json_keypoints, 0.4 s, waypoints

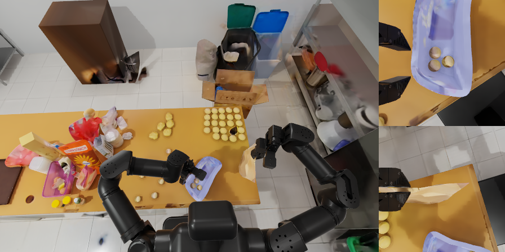R 393 -312 240, 0 0 -100, 27 96 0, 9. L 326 79 108, 0 0 -100, -83 56 0, 52. Camera 53 54 1228, 49 0 -87, -4 -100 -2
{"right": {"points": [392.9, -311.9, 359.8, 389.1, -326.0, 239.8, 396.9, -298.4, 239.7]}, "left": {"points": [326.0, 79.8, 227.9, 296.1, 99.8, 107.8, 355.8, 59.0, 108.0]}}

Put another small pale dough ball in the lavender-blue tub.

{"right": {"points": [393.0, -311.7, 359.9, 390.3, -321.6, 240.0, 395.8, -302.4, 239.9]}, "left": {"points": [327.3, 206.5, 214.1, 297.1, 227.1, 94.1, 357.7, 186.2, 94.1]}}
